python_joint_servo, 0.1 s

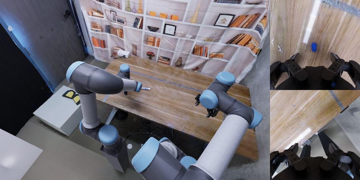R joints -203 -116 115 -88 -91 19, 328 -249 311, -2 -1 -100, -67 -74 2, 85. L joints -184 -76 123 -138 -90 -113, 477 350 47, 0 0 -100, 95 32 0, 85. Camera -220 -18 1054, 57 23 -79, 38 -93 0
right.servo_j([-3.547, -2.023, 2.012, -1.541, -1.584, 0.326])
right.gripper.move(0.085)
left.servo_j([-3.212, -1.325, 2.155, -2.406, -1.573, -1.972])
left.gripper.move(0.085)

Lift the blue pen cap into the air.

left.servo_j([-3.205, -1.312, 2.161, -2.416, -1.574, -2.002])
